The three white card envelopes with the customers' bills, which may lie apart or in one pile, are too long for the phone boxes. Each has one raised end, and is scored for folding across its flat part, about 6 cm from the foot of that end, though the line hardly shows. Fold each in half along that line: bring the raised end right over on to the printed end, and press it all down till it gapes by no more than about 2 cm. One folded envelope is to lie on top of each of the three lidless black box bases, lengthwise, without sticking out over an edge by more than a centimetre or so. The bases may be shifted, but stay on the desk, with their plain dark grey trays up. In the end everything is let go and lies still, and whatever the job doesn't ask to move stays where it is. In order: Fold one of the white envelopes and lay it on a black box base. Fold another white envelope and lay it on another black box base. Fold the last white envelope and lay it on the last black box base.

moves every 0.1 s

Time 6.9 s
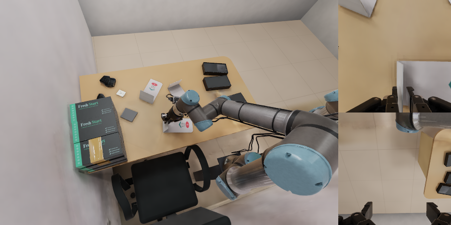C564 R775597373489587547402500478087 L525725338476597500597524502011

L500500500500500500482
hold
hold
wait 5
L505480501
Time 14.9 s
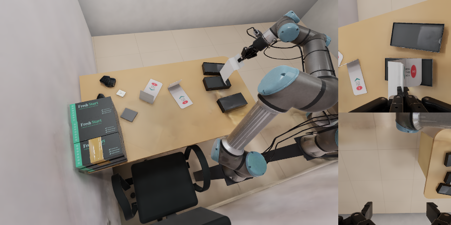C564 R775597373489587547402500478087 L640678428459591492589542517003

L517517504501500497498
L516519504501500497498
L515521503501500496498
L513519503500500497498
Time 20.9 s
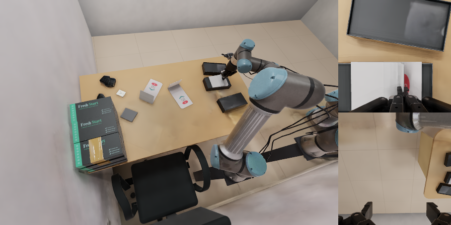C564 R775597373489587547402500478087 L634723427500600500598500519003

hold
hold
L500500500500500500528
L500500500500500500528
L500500500500500500528
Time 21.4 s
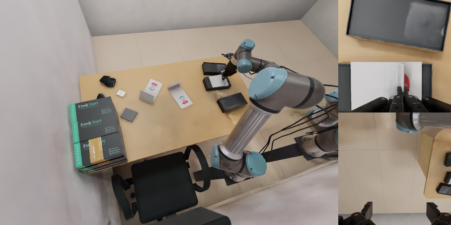C564 R775597373489587547402500478087 L634723427500600500598500519009

L500500500500500500528
L500500500500500500515
hold
hold
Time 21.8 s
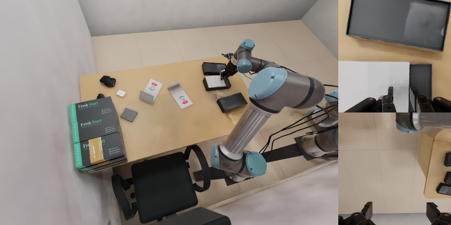C564 R775597373489587547402500478087 L634723427500600500598500519031

hold
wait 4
L505493501
L510487502
L516475503
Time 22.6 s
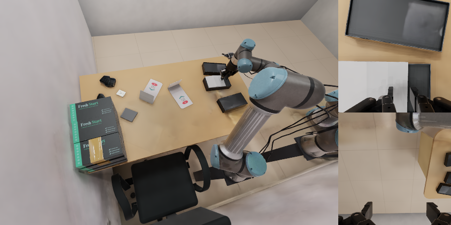C564 R775597373489587547402500478087 L635722428500600500598500519031

L521464504
L520450504
L517440503
L507429501
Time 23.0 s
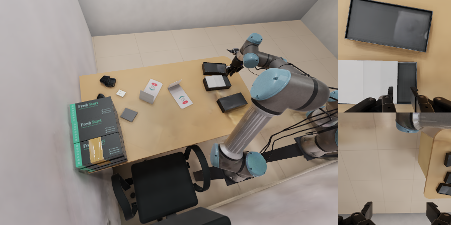C564 R775597373489587547402500478087 L639712429500600500598500519031

L499421499
L496437498
L495455498
L496473498
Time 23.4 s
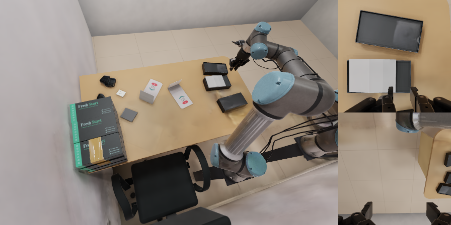C564 R775597373489587547402500478087 L639697429500600500598500519031

L497486499
L498492499
L498496500
hold
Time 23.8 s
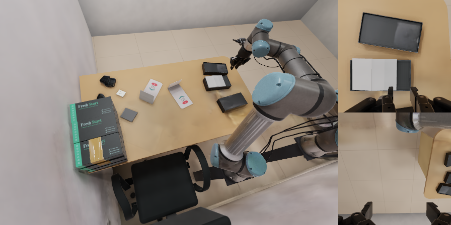C564 R775597373489587547402500478087 L639694428500600500598500519031

hold
L500502500
L500502500
L501502500
L501502500
L501502500
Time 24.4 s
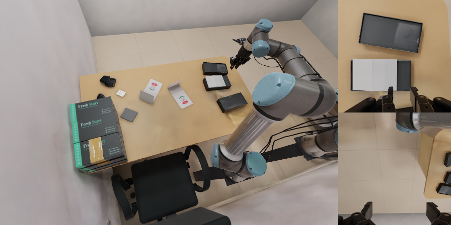C564 R775597373489587547402500478087 L639694428500600500598500519031

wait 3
L493501501499499500500
L472503505499495501500
L439505509499489501500
L399508511499481501500
L359511508499474502500
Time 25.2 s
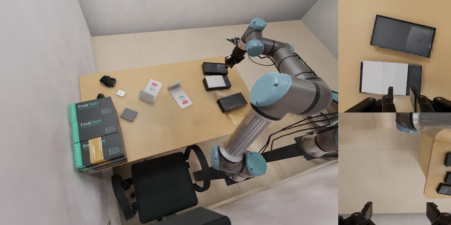C564 R775597373489587547402500478087 L626695431499600499596501527031

L380509505500478502500
L354512496499473502500
L390509494499480501500
L360511483499474502500
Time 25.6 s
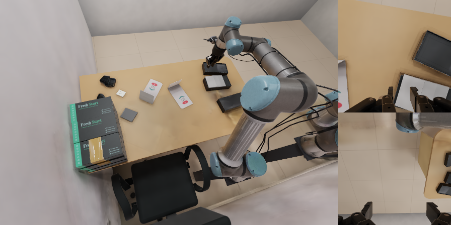C564 R775597373489587547402500478087 L595698432498600499589502546031

L392509484499480501500
L359512469499474502500
L391509473499480501500
L360513455499474501500
